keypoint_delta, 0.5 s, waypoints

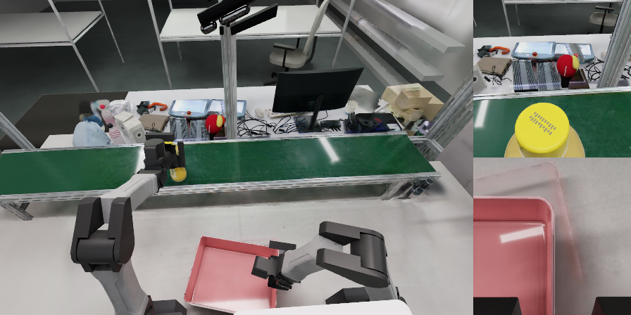R 139 934 205, 7 94 33, 99 -2 -17, 19. L -261 675 604, 0 39 92, 100 0 0, 74. Camera 1013, -1 75 67, 100 1 0

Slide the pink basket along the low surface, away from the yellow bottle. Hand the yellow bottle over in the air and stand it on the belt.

R500501501495499500504499499 L500493504497499504488498499
